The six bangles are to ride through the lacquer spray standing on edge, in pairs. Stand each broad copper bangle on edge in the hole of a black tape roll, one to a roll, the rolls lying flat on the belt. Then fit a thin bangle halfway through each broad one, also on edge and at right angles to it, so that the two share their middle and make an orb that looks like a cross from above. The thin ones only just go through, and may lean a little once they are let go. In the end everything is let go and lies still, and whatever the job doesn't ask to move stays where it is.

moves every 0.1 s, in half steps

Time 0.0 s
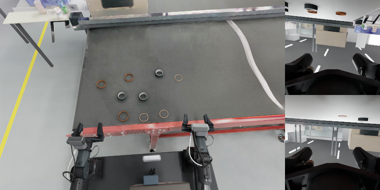C561 R572701335505516599400506505086 L428694319503505600401511502086

R496484504498498500500 L500492504498500500500
R493470507498496500500 L501482508496500502500
R486440519496492502460 L500464520492500501460
R479404528498488502460 L501446528490500503460
R474388538500486502460 L500442538490500503460
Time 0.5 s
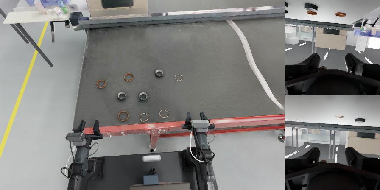C561 R570696338501522598400506500045 L428690322503511599401511502046

R474390544500486502467 L500444542489500505468
R473400546500488502480 L500448544489500505481
R473406552500488502494 L501450548492500503493
R471410555500488502500 L501454552492500503500
R468410557500488502500 L501458554492500503500
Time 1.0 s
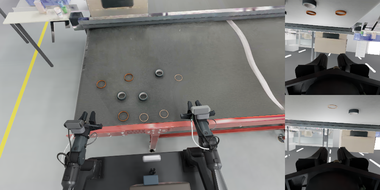C561 R565682347494526596400505492019 L428683330503520598400510501020

R476428540502492502500 L500466538
R474432544504492502500 L502468542496500504500
R469432551502490502500 L501468552494500503500
R464424563502490502500 L502464562494500503500
R473432546506492501500 L502470544
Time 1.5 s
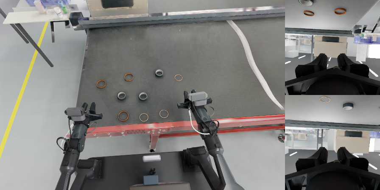C561 R559673359487531594401503485019 L428678341502527596400507500020

R471436547506492503500 L501476548496500502500
R465436555506492503500 L503478557496500502500
R458430564506490503500 L503474569494502501500
R467438545508492503500 L503476549
R467442545506492501500 L503480553498502500500
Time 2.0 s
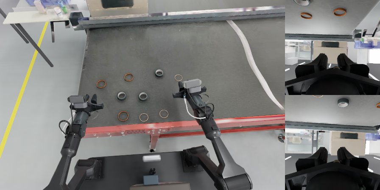C561 R552670371482536591402502480019 L428678353502535594400504500020

R459438550508490501500 L502482559498500500500
R450434561508490503500 L503482573496500500500
R464440543510492503500 L503478551
R462442542510492505500 L501480552500500500500
R455442546510492503500 L500486558500500502500
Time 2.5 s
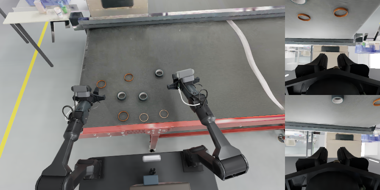C561 R544668382477539589403502474019 L429680365502542591400504501020

R446438557510490503500 L501490572498500502500
R462440537510494505500 L501484548
R460442536512494505500 L501484548502500500500
R454442540512492505500 L503488555502502500500
R443440549512490505500 L502494566500502502500
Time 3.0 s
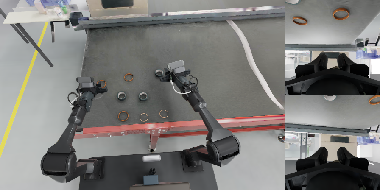C561 R534670394472543586405501469019 L429687379502549587400502501020

R461436530514492505500 L502484544
R457438528514492505500 L502482542504500500500
R451438531514492505500 L502486546504500498500
R440438542512490505500 L502494559502500500500
R457434524514494505500 L502480538
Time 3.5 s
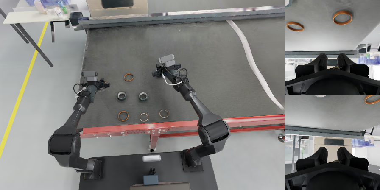C561 R524674404468545583407501464019 L429695389502554584400501502020

R458436522514494505500 L501478534506500501500
R452436523515492508500 L501478536508500501500
R441436532515490508500 L502484544506500501500
R458428518515494508500 L501470530508500499500
R456428516515494508500 L501462526510500499500
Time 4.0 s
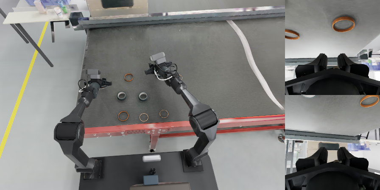C561 R513681413464549579409500459019 L429705398502560580400500502020

R450428519515492510500 L501462526510500499500
R441432526517492508500 L503466530510500499500
R459422512517494508500 L502456520512500499500
R457422510517494510500 L502450518512500499500
R450420513517492510500 L502444518514500499500
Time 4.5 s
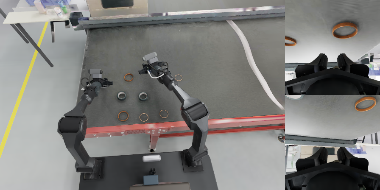C561 R503690420462552576411499455019 L429713402502563578400500502020

R440424518517492510500 L502446520514500499500
R457414508517494510500 L501440514514500499500
R457416506517494510500 L501436512516500500500
R453416509519494512500 L501430510516500500500
R451414511519492512500 L501430510516500500500
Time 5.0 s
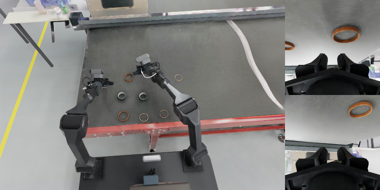C561 R492701424459555573413499451019 L429717405502564577400500502020

R449416507519492512500 L501426508516500500500
R455406506519494512500 L501422506518500500500
R459394504521494512500 L502418504518500498500
R472380503521496514500 L502418504518500498500
R478374500523498514500 L502420502516500498500
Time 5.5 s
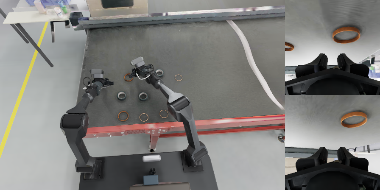C561 R484710426457557570414498448019 L429717405502564577400499503020

R482372500523498514500 L502420502516500498500
R480370500521498514500 L502424502516500498500
R480366500523496514500 L502436502512500499500
R484364500523498514500 L500460500508500499500
R486364499523498514500 L500484500
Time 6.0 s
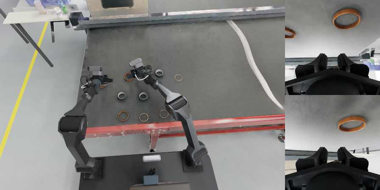C561 R482714427456558569415498448019 L430708406502558581400500503020

R484364498523498514500
R484362500523498514500 L498504498
R488356501525498514500 L498504498
R492350499525498514500 L500504498
R494348499525498514500 L500504498
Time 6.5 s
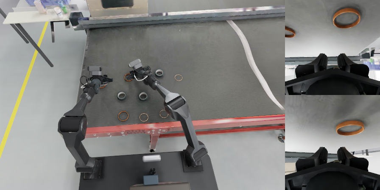C561 R480717427456559568415498447019 L430707406502558582400500503020

R494346499525498514500 L500504498
R494346499525500514500 L500504498
R494346499525500516500
R496356498523500516500 L500504498
R498378498519500512500
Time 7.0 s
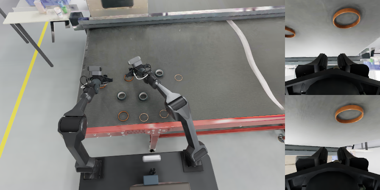C561 R479706428454553571415498447019 L430707406502558582400500503020

R500412498513500509500
R500448496508500505500
R502480496
hold
R500506500
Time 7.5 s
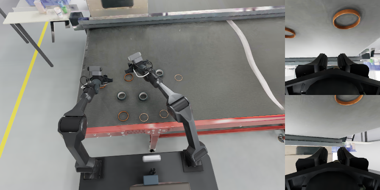C561 R479697428452548574416498446019 L430708406502558581400500503020

R502506500
R502506500
R502506500
R500506500
R502506500
R500506500
R500504500
R502504500
R498520500496500498500 L498516502496498502500
R494536499492500495500 L496532502492498501500
R490562501489498491500 L492560503490498501500
R486580501485498489500 L491584505486498501500
R488558501489498491500 L495568506490500501500
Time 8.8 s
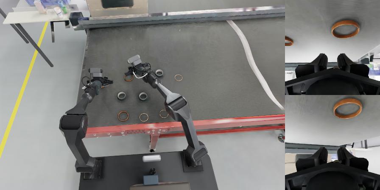C561 R478707427454555570416498446019 L429715406501563578400500501020

R490556501493498493500 L495562506
R492560503496498496500 L497556506
R492542503 L499542506
R494548503 L500540504
R496556502 L500534504
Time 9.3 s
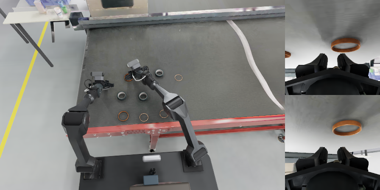C561 R478718427456559568416498446019 L428724406501564577400500502020

R496554502 L500532504
R496550500 L500530504
R496538500 L500526504
R496524502 L500520504
R496516502 L500514502
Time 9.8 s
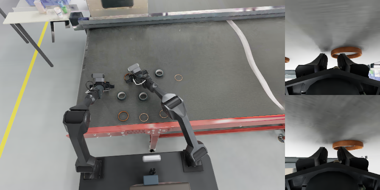C561 R478728427456559568416499446019 L428728406501564577400500501020

R498512502 L500510502
R498512500 L500508502
R498512500 L500508502
R498508500 L500508502
R498506500 L500508502
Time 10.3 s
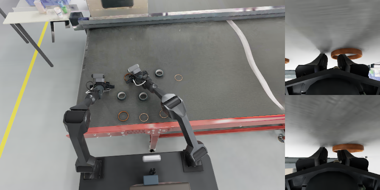C561 R477729428455558568416499446019 L428729406501563577400500502020

R498506498 L500504500
R498506498 L500504500
R498506498 L498504500498500500481
R498508498 L498504500498500500481
R500506498 L498504498498500500494
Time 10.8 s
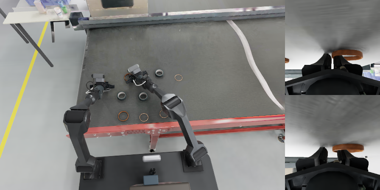C561 R477729428455558568416499446019 L428729406501563578400500502004

R500506498 L498504498
R500506498 L498504498
R500506498 L498504498
R500506498
R500504498
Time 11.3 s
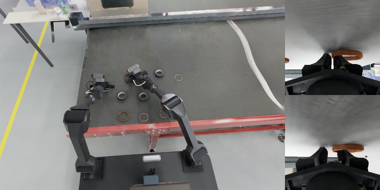C561 R477729428455557569416499446019 L428729406501563578400500502004

R500506498498500500481 L498490498
R500506498498500500481 L498476498
R502504500498500500494 L498468498
R504506500 L500460498
R506496501 L502460502
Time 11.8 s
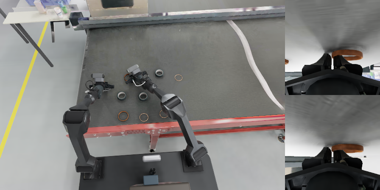C561 R476729427454557568417499445004 L428729405501566575400500501004

R504488500 L503462506506500501498
R504482500 L505462509508500501498
R502480498 L505462511510500501498
R502474500 L505462511510500499498
R502468502 L505462511510502501498
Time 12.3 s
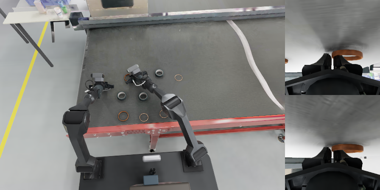C561 R477729427455559567416499445004 L428728405501566575400500501004

R500462502 L505466511508502501498
R500462504 L503478508506500501498
R498462504 L502490504
R497462506
R497462508
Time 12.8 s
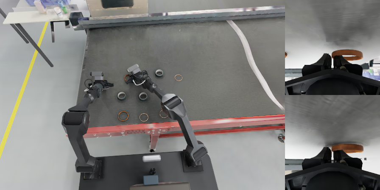C561 R477729426456561566416499445004 L428724406500564577400500501004

R497462508506500503497
R497462508506500503497
R497464508506500503497
R497470506506500505497
R500482504
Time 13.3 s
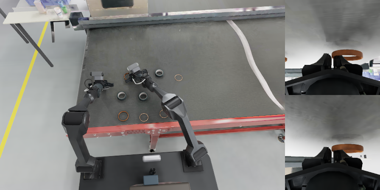C561 R477725427455559567416499445004 L428724406500564577400500501004

R500492502
hold
hold
hold
hold
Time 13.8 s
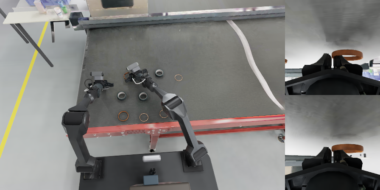C561 R476724427454558567417498445004 L428724406500564577400500501004

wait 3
R502504500
R506492503502500496497 L500490500500498496498
R512478505505498494497 L498478498499494494498
R526460519515496487497 L498472496498488484498
R539446530524494482497 L501474492494482475498
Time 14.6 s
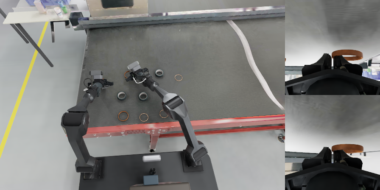C561 R479721429455556569417503444004 L428721406500564577400504497004

R549442537533494475497 L501482488489476467498
R554440541539492472497 L504490484488474463498
R552442539539490472497 L506496482486472460498
R551448535539490470497 L506500482486472458498
R549454531537488467497 L508502483486472458498
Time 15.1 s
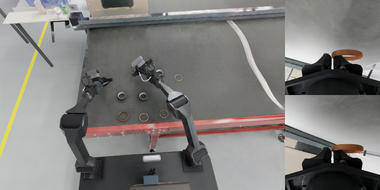C561 R489708437460545579424532443004 L429718404503568573406527479004

R546458527537488467497 L508504483486472458498
R544460522536486465497 L508504483486472458498
R542462520536486465497 L508506483484472458498
R539464516534486465497 L510506481484472458498
R537466514534484465497 L512506481482472458498
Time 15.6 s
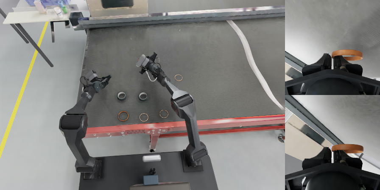C561 R498700442461534585441562448004 L432717401507572569422548459004

R533470509532484465497 L512506479482472458498
R531474507530484465497 L514508479482472458498
R530480503528482463497 L516508477482472460498
R530484499526482462497 L518508478480472460498
R528490497524482462497 L520508478478472458498
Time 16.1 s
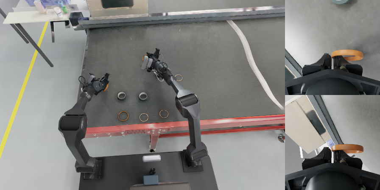C561 R504694443457526586464583457004 L435716399511574566444559443004

R529494495524482464497 L520506478478474458498
R529500493522482464497 L524506476478474458498
R529506491520482462497 L527506474478474458498
R531514489518484462497 L527506474476474457498
R531518487516484461497 L529506473476476455498
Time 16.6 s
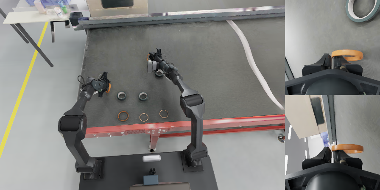C561 R509691441448523582497596471004 L440715397519577561475564427003

R532526485514484463497 L531504473474476455498
R534530483512482463497 L533504473474476455498
R534538481510482463497 L533504471472476455498
R536544479508482463497 L535504471472476455498
R538550480505484464497 L537502469470478455498
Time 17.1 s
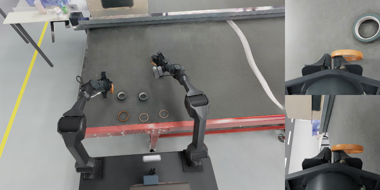C561 R513693435440528575524596484004 L444713394527578557502559419003

R538556480503486466497 L539502470470478455498
R536558483501490470497 L541502468468480455498
R536560485501492474497 L543502468468480453498
R531560491498496480497 L543502468468482455498
R528556497496500483497 L541504470470484457498
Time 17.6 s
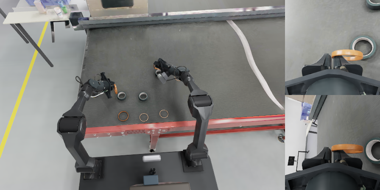C561 R516702427434538564547588496004 L449711392537577552531543415003

R526546505495504489497 L535506471473490467498
R521544510494508495497 L533508473475492469498
R521544512494512497497 L535510471475492469498
R519542516492514499497 L533510473477494472498
R518538518492516501497 L531516473476496474498
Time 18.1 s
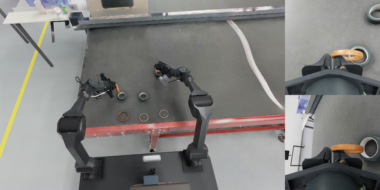C561 R517705425433541561552586500004 L451710391541576551543533416003

R518532520492516503497 L531522471476498474498
R518532520492516501498 L529524471478500478498
R518532520492516503497 L527530470478500480498
R520532522492516503498 L525538470478502482498
R518530520492516501498 L523538470478502482498
